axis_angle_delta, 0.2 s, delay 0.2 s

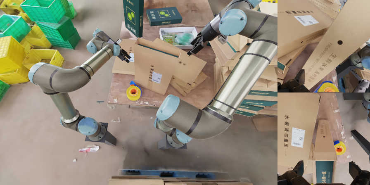R 410 -290 847, 13 35 -93, -94 34 0, 88. L 534 92 588, -28 -79 -55, -88 -1 47, 88. Camera -170 -31 1363, 47 3 -88, 7 -100 0

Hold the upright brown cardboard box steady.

right position: 0.0 0.0 0.0; rotation: -0.47 -0.73 0.49 0.1
left position: 1.2 -1.0 -0.6; rotation: -0.15 0.88 0.45 7.6
